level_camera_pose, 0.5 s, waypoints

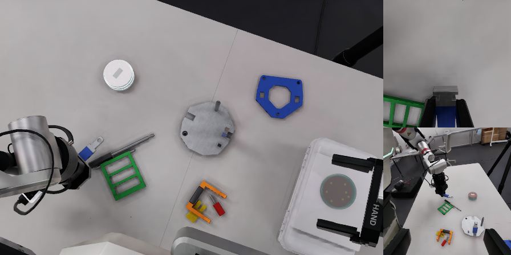R 208 672 8, -91 33 25, 31 14 94, 88. L -267 1015 74, 1 100 -1, -70 1 71, 22. Camera 1067, 0 99 16, 100 0 0
R552668252409533525531514594088 L433754269501600499430501571022

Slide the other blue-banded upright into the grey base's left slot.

L422760270502600499455502589000
